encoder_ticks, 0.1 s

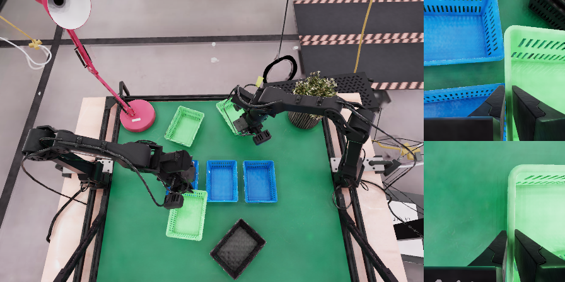R joints -28 109 82 -50 0 -57, 192 -103 71, 9 20 -98, 86 47 18, 5. L joints -3 86 57 -31 12 -3, -63 101 123, -24 -49 -84, -97 12 21, 5. Camera -265 2 1005, 40 3 -92, 0 -100 -3
1730,3292,2980,1482,2043,1403,5,2008,3024,2697,1698,2184,2014,5

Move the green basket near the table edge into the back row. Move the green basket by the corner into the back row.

1736,3285,2969,1485,2048,1422,0,2039,3035,2709,1692,2197,2038,0
